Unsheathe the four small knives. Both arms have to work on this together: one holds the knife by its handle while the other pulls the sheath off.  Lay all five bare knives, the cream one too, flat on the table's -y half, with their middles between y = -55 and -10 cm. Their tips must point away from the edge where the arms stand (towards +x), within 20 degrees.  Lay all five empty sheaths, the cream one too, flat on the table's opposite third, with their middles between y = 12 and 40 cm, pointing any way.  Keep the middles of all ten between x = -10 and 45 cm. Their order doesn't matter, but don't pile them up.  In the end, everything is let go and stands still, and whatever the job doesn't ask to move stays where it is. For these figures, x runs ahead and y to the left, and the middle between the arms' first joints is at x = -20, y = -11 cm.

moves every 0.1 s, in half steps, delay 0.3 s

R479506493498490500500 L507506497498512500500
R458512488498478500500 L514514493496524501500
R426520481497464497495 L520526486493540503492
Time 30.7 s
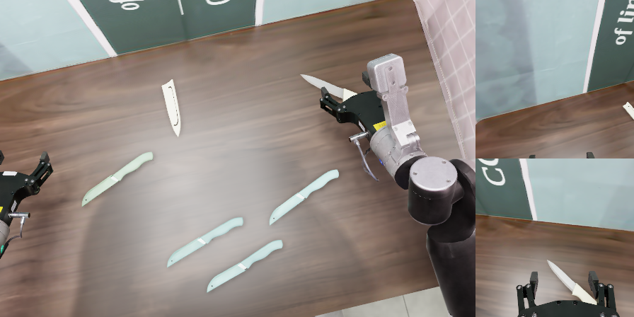C580 R546705317472558577593499535070e598696201 L410704286503558582600500496069e432692163

R407526474497454497495 L526534484491552502492
R396528472497448497493e557462573 L523538479488556506489
R396530470496446493495e545458588 L525536479490558506493
R398530472498446491494 L525536481492558506490
R395526476499446494500 L524536483492558508493
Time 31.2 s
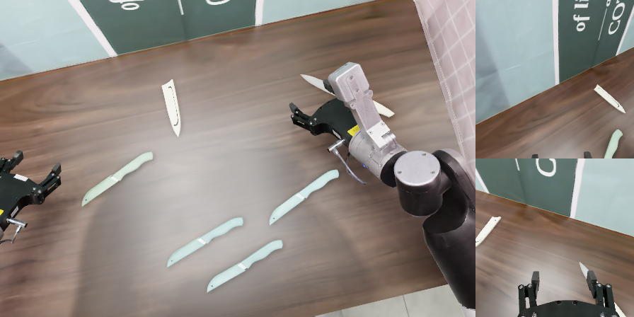C580 R529709311451560564579500561065e605692209 L416709284529561574593500464061e420684162

R395526476499446494494 L522534485492556508491e445446553
R395524476499446494495 L522530487494552507494e454452559
R393524475499446494494 L514526485494544509493
R388522476499446494500 L514520491496536507495
R387522476501446494494 L511512496499526504495
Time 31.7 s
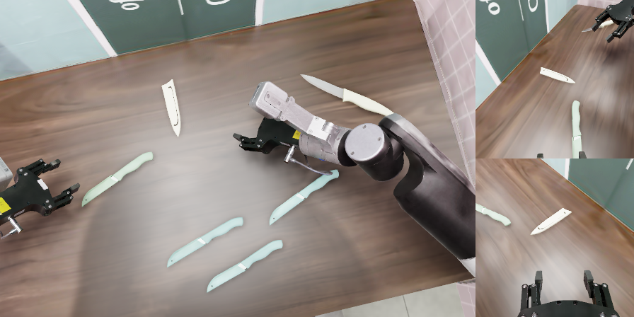C580 R501718302430564531540500592057e607684232 L425718279559567546562500421047e405672172

R387522476501446496500 L511510496500520502500e485476527
R393520475501448496494 L505504497500510502500e482472514
R401518477501452494500 L494502501
R416514481503460495500
R427512485503468497500
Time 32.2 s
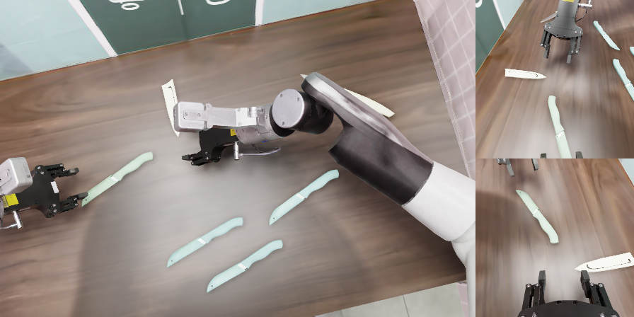C580 R473726294427568493491500600048e587677252 L429722276566570528539500408040e401667181

R447510488500476498500 Le483470502
R459508491500482498500 Le479464503
R479504495502492499500 L493502496
R490500498
hold
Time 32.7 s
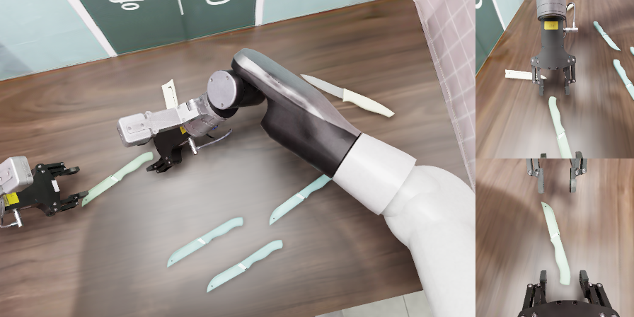C580 R456730290434570472461500592046e563670260 L429722276566570528538500408040e399664182

hold
hold
hold
hold
hold
